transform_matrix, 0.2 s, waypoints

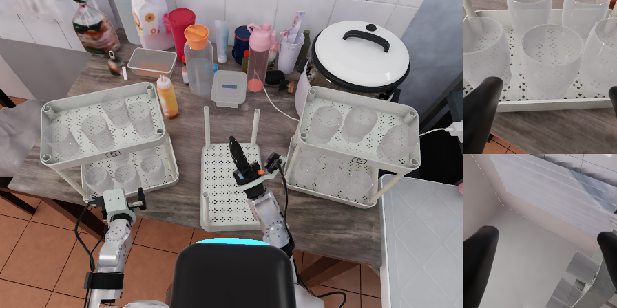R 356 -5 351, 75 45 49, 54 2 -84, 71. L 336 300 99, 89 20 -41, 21 -98 -1, 77. Camera -4 6 907, 51 -1 -86, 1 -100 2
right matrix: 0.388 0.541 0.746 0.356 -0.893 0.022 0.449 -0.005 0.227 -0.841 0.491 0.351; gripper: 0.071
left matrix: 0.399 0.215 0.891 0.336 0.076 -0.977 0.201 0.300 0.914 -0.013 -0.406 0.099; gripper: 0.077

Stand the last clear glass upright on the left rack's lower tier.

right matrix: 0.387 0.541 0.747 0.356 -0.893 0.020 0.449 -0.005 0.228 -0.841 0.491 0.350; gripper: 0.072
left matrix: 0.385 0.216 0.897 0.315 0.080 -0.976 0.201 0.297 0.919 -0.006 -0.394 0.110; gripper: 0.078
